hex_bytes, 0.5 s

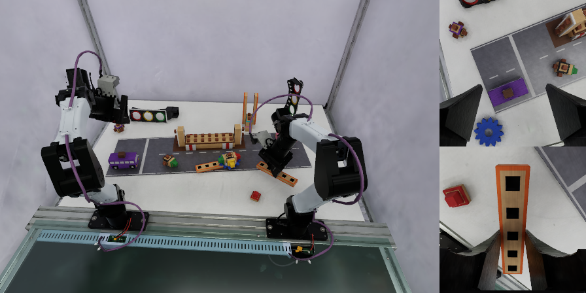R 204 735 638, -23 96 18, 64 1 77, 31. L -386 580 772, 25 62 74, 95 0 -31, 87. Camera 819, -1 69 73, 100 1 0

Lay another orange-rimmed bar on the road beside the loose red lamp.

7EE7F29278267FC77FFFF800800800800800800013
